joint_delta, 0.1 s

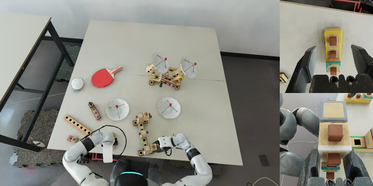R joints -58 -69 78 8 54 -21 68, 222 -89 105, -23 83 -51, 96 27 0, 31. L joints -74 67 -84 -7 17 -33 -67, 235 159 46, 0 0 -100, -17 99 0, 57. Camera 65 -12 1050, 47 2 -88, 6 -100 1

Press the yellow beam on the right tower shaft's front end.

R500500500500500500500469 L524489494502537515527501
